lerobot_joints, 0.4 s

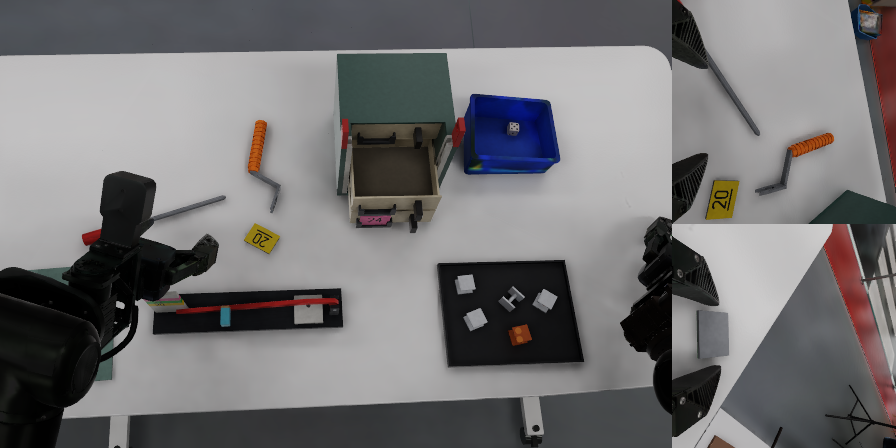R joints -34 -62 76 -81 -99 -28 -49, 498 -568 6, 61 -59 -52, -70 -71 0, 57. L joints -7 19 -7 -121 23 77 2, 500 193 47, 64 -18 -75, -28 -96 -1, 78. Camera 174 11 858, 38 -4 -92, -2 -100 4
{"right_j1.pos": -34.1, "right_j2.pos": -61.8, "right_j3.pos": 76.2, "right_j4.pos": -81.1, "right_j5.pos": -99.1, "right_j6.pos": -27.6, "right_j7.pos": -49.3, "right_grip.pos": 60, "left_j1.pos": -7.2, "left_j2.pos": 19.1, "left_j3.pos": -7.1, "left_j4.pos": -120.8, "left_j5.pos": 22.5, "left_j6.pos": 77.0, "left_j7.pos": 2.1, "left_grip.pos": 81}

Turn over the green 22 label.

{"right_j1.pos": -34.4, "right_j2.pos": -61.5, "right_j3.pos": 76.1, "right_j4.pos": -80.7, "right_j5.pos": -99.5, "right_j6.pos": -27.0, "right_j7.pos": -49.1, "right_grip.pos": 35, "left_j1.pos": -11.9, "left_j2.pos": 18.6, "left_j3.pos": -13.2, "left_j4.pos": -121.5, "left_j5.pos": 23.7, "left_j6.pos": 84.3, "left_j7.pos": 1.9, "left_grip.pos": 69}
